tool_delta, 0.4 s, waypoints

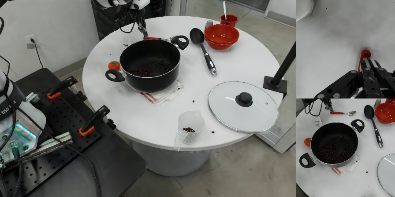R -36 562 950, 26 97 -1, 4 0 100, 0. Camera 589, -3 75 66, 100 4 0

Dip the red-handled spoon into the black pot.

R500498491501500500540
